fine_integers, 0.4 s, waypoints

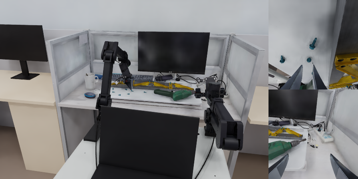R 243 -293 111, 99 2 -11, 3 -99 11, 88. L 365 225 32, -3 -34 -94, 100 -8 -1, 21. Camera -964 -97 593, 90 20 -39, 22 -98 1
24291,-29318,11104,22924,1432,20509,8780,36514,22489,3157,21206,19578,-3779,2078

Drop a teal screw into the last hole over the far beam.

24292,-29323,11121,22919,1429,20513,8780,36674,22528,1427,21257,19454,-3675,2174
